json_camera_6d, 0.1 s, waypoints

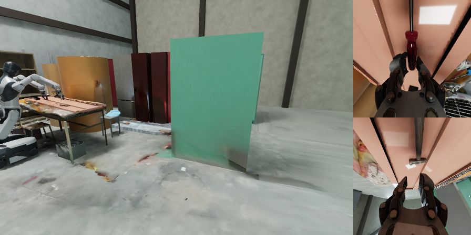R -2068 -328 3037, 32 92 23, 38 -35 86, 31. L -2628 -368 3362, 8 89 44, -48 42 -77, 20. Camera 657, 0 -96 -28
{"right": {"position": [-2.068, -0.328, 3.037], "rotation": [-0.871, 0.185, 0.456, 0.376, -0.349, 0.859], "gripper": 0.031}, "left": {"position": [-2.628, -0.368, 3.362], "rotation": [0.876, 0.151, -0.458, -0.476, 0.423, -0.771], "gripper": 0.020}}

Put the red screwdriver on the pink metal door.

{"right": {"position": [-2.068, -0.327, 3.037], "rotation": [-0.873, 0.191, 0.448, 0.369, -0.343, 0.864], "gripper": 0.032}, "left": {"position": [-2.623, -0.357, 3.381], "rotation": [0.876, 0.151, -0.457, -0.475, 0.425, -0.770], "gripper": 0.000}}
